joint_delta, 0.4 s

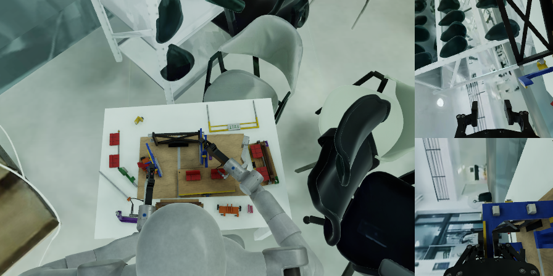R joints 6 23 -29 -79 110 20 16, 506 -46 119, 73 68 0, 0 0 -100, 13. L joints -10 52 77 -116 64 68 17, 383 155 183, 99 -10 6, 9 32 -94, 40. Camera 18 -35 1278, 40 -2 -92, -7 -100 -1

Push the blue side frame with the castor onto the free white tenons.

R500500500500500500500487 L602366387540537501480501
